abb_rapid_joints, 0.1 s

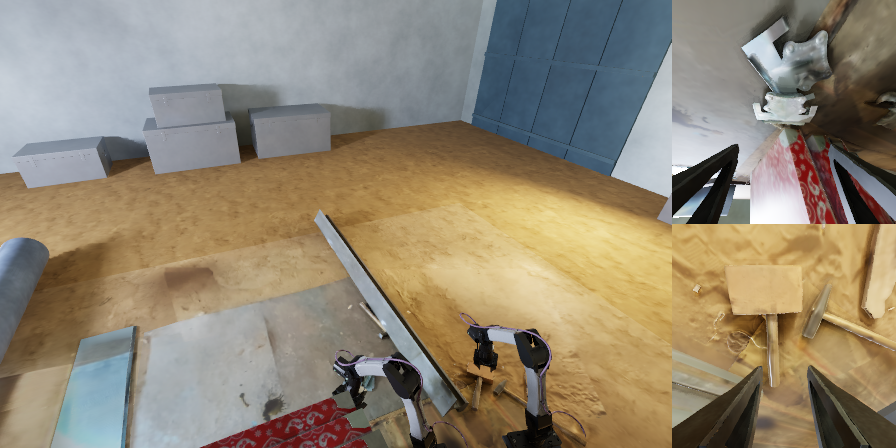R joints 10 115 73 -54 10 45, 331 -204 143, -6 -19 -98, -56 -81 19, 45. L joints 42 111 71 -50 -19 89, 216 496 158, -23 24 -94, -73 -68 1, 89. Camera -596 656 1599, 84 -12 -52, -14 -99 0
T_ROB_R: MoveAbsJ [10.0,114.7,73.4,-54.3,10.2,44.5], vmax, fine, tool0;
T_ROB_R: g_MoveTo 45.3;
T_ROB_L: MoveAbsJ [41.7,111.3,70.6,-50.2,-19.2,88.7], vmax, fine, tool0;
T_ROB_L: g_MoveTo 89.2;

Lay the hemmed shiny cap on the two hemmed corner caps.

T_ROB_R: MoveAbsJ [10.1,114.1,73.7,-54.3,10.4,44.6], vmax, fine, tool0;
T_ROB_R: g_MoveTo 46.1;
T_ROB_L: MoveAbsJ [41.7,110.7,70.9,-50.2,-19.1,88.8], vmax, fine, tool0;
T_ROB_L: g_MoveTo 89.6;
